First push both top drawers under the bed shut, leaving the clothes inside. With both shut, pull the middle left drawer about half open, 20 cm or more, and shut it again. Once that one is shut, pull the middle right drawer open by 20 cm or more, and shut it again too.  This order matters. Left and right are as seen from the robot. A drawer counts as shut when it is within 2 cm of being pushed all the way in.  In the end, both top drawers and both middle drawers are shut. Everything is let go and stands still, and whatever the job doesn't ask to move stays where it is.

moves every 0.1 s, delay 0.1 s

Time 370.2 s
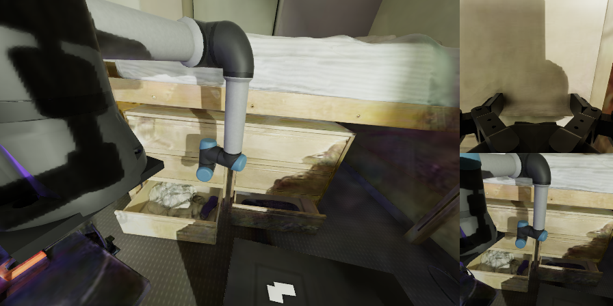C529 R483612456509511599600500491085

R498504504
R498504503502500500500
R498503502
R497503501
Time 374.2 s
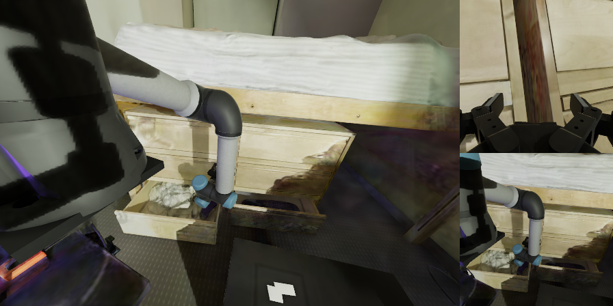C529 R507627445547467582588514456085

R500505498
R500504498502501501500
R500505498
R500504498501501500500
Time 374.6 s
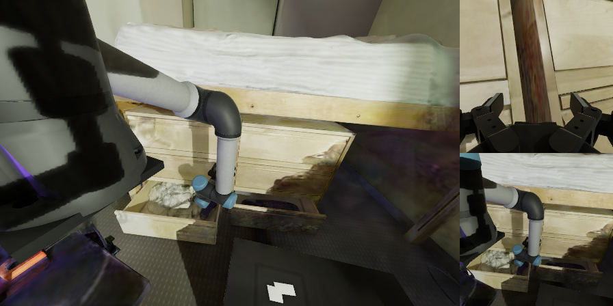C529 R508628445548466581588516455085

R500505498
R501504499501502500500
R500505499
R499504498
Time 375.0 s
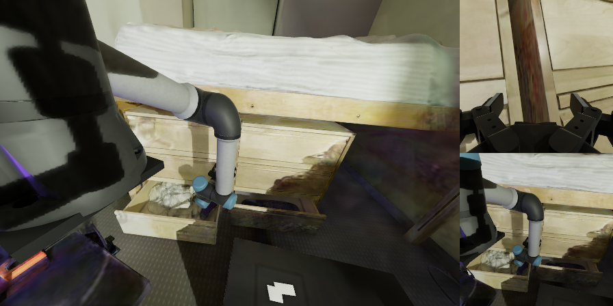C529 R508629445549465580587516453085

R498504498
R498503498
R498503498
R498502498
hold
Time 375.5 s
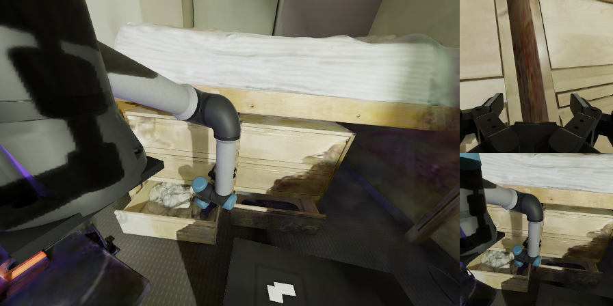C529 R508629445550465580587516453085

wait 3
R501500504
R502499507
R502499508
R502499507
R503498508
